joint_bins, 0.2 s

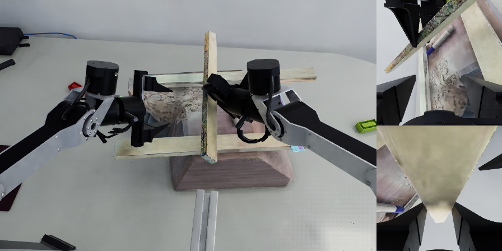R joints 34 92 70 -4 -11 56, 394 4 262, 63 64 -44, -6 61 79, 38. L joints -16 75 57 -16 27 -101, 344 103 255, 58 -65 -49, -63 3 -77, 73. Camera -113 4 777, 61 6 -79, 10 -99 0

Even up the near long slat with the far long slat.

135 137 149 98 144 109 0 136 128 141 88 130 126 215
